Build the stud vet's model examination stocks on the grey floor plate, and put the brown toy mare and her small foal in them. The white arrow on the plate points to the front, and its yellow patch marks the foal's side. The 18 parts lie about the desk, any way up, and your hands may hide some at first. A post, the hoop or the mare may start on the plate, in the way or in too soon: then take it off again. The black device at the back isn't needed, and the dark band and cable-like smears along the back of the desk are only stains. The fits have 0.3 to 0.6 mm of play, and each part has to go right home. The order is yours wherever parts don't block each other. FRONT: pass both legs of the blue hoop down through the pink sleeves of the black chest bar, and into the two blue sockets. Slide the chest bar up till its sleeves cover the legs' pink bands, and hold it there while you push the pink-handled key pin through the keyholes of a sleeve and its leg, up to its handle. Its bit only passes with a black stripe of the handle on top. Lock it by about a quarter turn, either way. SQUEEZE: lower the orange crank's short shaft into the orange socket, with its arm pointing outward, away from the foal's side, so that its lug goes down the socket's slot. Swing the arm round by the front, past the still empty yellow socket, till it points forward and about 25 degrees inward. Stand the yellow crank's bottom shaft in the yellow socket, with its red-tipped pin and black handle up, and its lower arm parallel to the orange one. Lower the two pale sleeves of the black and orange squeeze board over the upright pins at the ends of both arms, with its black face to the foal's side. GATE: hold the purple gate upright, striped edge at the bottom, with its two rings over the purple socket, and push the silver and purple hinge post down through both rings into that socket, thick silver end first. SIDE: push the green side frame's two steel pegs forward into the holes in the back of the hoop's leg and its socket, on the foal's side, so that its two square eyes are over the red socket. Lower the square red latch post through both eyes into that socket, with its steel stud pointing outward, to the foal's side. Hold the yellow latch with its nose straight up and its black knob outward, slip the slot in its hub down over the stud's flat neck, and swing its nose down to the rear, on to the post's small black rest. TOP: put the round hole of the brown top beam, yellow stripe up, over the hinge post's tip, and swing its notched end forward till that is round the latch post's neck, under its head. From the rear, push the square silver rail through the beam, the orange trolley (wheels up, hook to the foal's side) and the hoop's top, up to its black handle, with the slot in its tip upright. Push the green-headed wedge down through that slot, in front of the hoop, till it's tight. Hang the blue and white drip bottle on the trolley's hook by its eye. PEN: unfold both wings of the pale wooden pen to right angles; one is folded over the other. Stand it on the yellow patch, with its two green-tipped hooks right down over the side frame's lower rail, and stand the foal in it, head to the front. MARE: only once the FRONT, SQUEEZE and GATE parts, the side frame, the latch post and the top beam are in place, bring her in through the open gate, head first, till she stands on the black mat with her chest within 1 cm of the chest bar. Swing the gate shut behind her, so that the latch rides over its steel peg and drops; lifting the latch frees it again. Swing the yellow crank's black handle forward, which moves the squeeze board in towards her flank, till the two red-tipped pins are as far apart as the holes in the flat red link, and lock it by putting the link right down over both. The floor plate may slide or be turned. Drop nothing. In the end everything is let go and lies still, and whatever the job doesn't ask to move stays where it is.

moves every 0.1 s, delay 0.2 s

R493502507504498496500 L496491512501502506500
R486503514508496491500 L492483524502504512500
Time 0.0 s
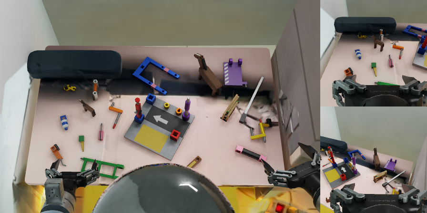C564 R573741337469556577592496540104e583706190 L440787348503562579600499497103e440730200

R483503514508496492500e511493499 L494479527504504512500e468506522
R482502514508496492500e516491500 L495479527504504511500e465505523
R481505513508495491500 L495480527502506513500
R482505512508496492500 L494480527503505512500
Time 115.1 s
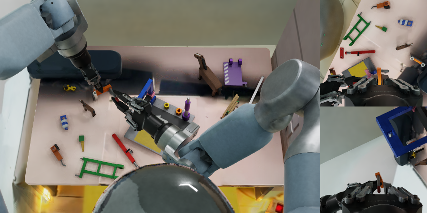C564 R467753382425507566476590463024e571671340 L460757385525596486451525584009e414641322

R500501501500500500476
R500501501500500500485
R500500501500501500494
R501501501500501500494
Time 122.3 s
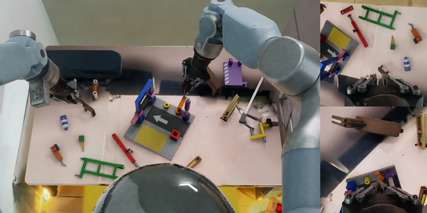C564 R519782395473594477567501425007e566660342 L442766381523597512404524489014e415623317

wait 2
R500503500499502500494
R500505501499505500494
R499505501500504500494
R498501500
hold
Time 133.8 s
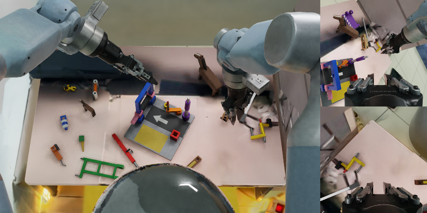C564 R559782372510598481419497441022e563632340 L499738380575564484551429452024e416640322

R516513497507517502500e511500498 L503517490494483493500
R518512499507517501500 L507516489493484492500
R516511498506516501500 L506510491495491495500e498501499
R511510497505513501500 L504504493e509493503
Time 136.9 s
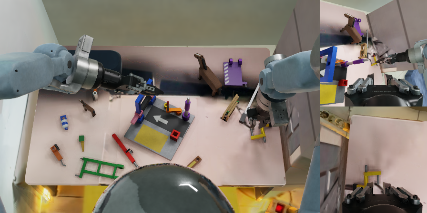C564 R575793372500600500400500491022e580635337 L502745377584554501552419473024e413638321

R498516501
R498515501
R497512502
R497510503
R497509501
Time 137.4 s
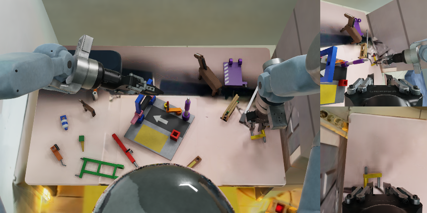C564 R575799372501600500400501492022e580639338 L502745377584554501552419473024e413638321

R497507502
R497504502
R497504502
R497505502
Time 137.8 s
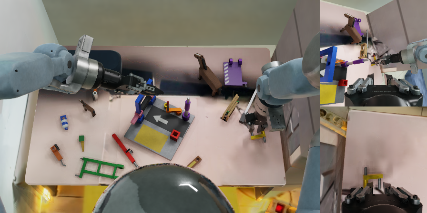C564 R575802372501600500400501492022e580642339 L502745377584554501552419473024e413638321

R497506501
R496505501
R497504502
R497502502500500501477
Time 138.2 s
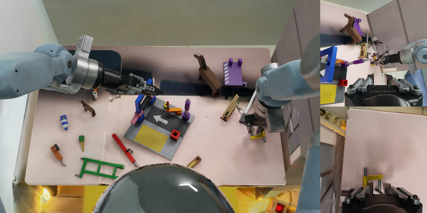C564 R575804372501600500400501492022e579644339 L502745377584554501552419473024e413638321

R497500502500500501477
R497500501500500500487
R498500501500500500494
R498500501500500500494
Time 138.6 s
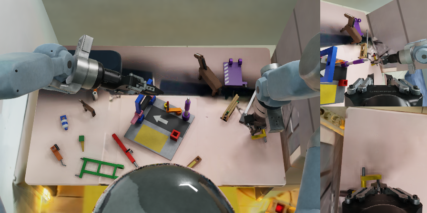C564 R575804372500600500400500492006e579645339 L502745377584554501552419473024e413638321

R498500501500500500494
R498500501
R498500501
R498500501
R498500501
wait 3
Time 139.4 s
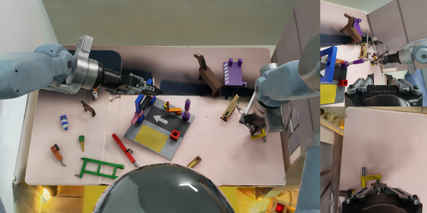C564 R574804372500600500400500492007e579644339 L502745377584554501552419473024e413638321

R499486500
R499472500
R489469500504496500494
R480474497507493500494
R470479491507491501494
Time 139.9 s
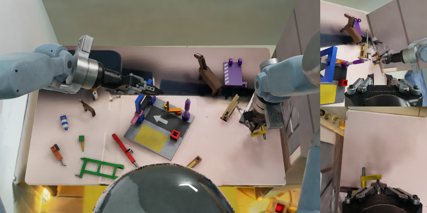C564 R572796374501600503401501490007e579637338 L502745377584554501552419473024e413638321

R468482493508491500494
R469485494508492500494
R468485493507491500494
R468484494508490500494
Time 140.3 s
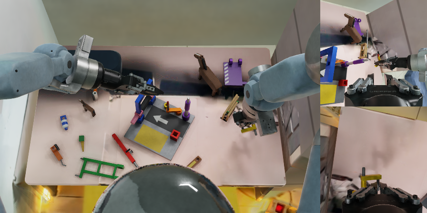C564 R559788372499599517403503476007e576627336 L502745377584554501552419473024e413638321

R468484494508491501494
R469485493507492500494
R469484494508491500494
R468484495508491500494e496492498
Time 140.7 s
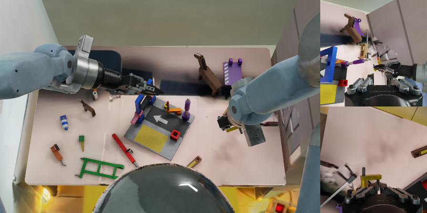C564 R548783370496596526406506467007e572623335 L502745377584554501552419473024e413638321

R470485494508491500494e499495498
R466484495508491501494
R470485494507491500494
R469484495508491500494
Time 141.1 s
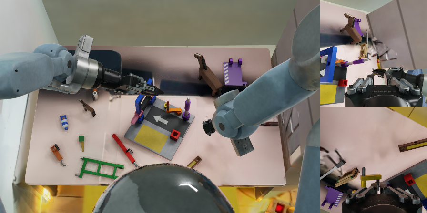C564 R534776368491592539412511454007e568620335 L502745377584554501552419473024e413638321

R469484496509491500494e499500500
R469485495508491500494e505503501
R469486494507492501494
R469486494507491501494
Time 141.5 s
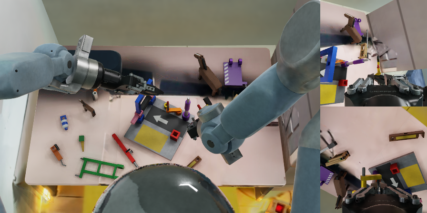C564 R523770368486587548418517446007e564619335 L502745377584554501552419473024e413638321

R471486495507492500494e498504502
R483491497505495500494e511508502
R486494496503496501494
R487494497503496500494
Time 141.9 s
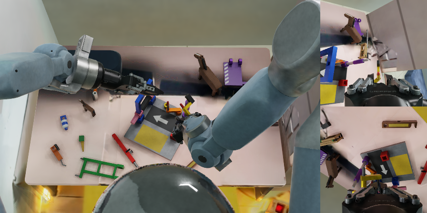C564 R512765366480581554424522439007e563620336 L502745377584554501552419473024e413638321

R485493498504496500494e506507502
R488493498503497500494e513510502
R492496497501498501494
R492496498502498501494
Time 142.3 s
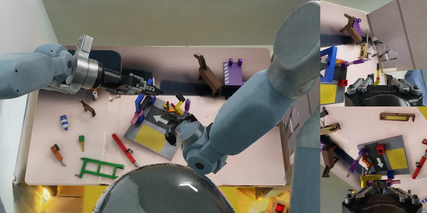C564 R507762365478579557427525437007e564623337 L502745377584554501552419473024e413638321

R494497499e509508501
R493498498501498500494e513510501
R494497499502498500494
R495497499
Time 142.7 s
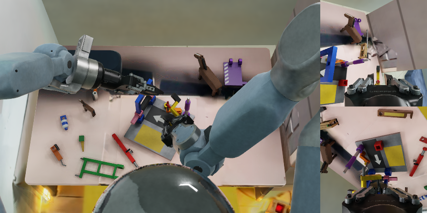C564 R504761365476577558428526435007e567625337 L502745377584554501552419473024e413638321

R495498498e508506500
R498499499e510506500
hold
hold
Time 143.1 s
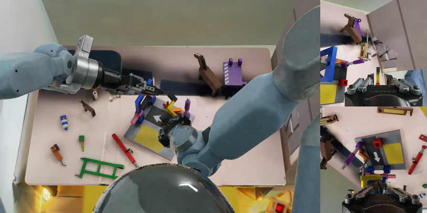C564 R503760364475577559429527435007e569627337 L502745377584554501552419473024e413638321

hold
L507505501499501500500
L512509501498502499500
L512509501
L508507502
